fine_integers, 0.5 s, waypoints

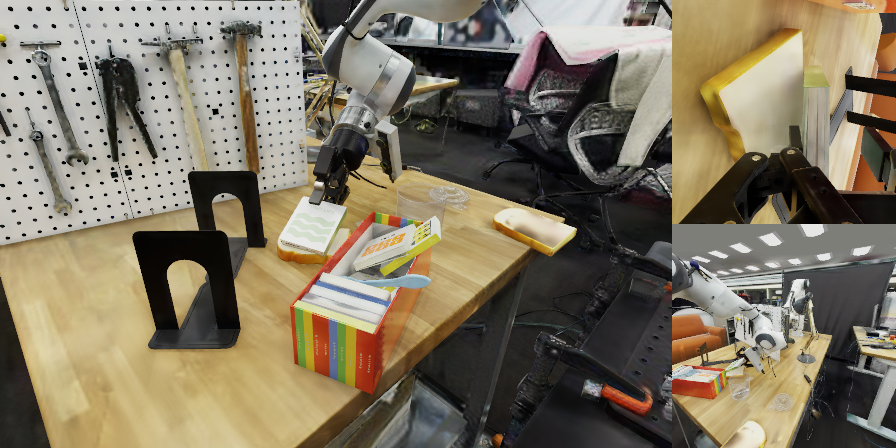R 625 120 75, -33 79 -51, -20 47 86, 49. Camera 132 528 392, 65 -59 -48, -68 -74 -1
62505,11971,7471,5071,-25272,-14360,4865

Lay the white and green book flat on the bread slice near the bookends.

63633,9389,8123,5059,-25290,-14347,8017
